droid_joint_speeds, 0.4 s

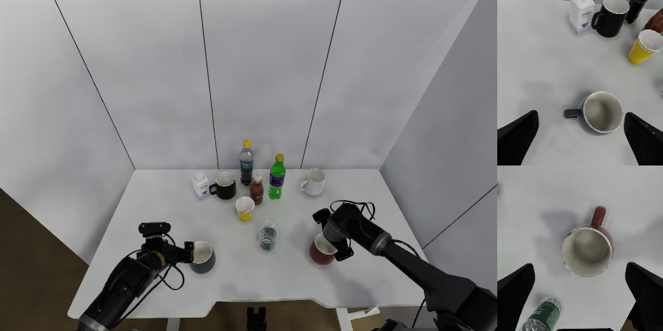R joints 31 79 -62 -18 68 108, 268 -220 147, 29 -14 -95, -91 -35 -22, 99. L joints -25 46 -40 16 48 -32, 228 249 185, 65 -11 -75, -4 -99 12, 91. Camera -96 57 845, 70 -3 -71, -3 -100 1

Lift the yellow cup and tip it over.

[-0.07, -0.14, 0.06, 0.03, 0.00, -0.20, 0.00, -0.21, 0.53, -0.31, 0.20, 0.00, -0.42, 0.10]
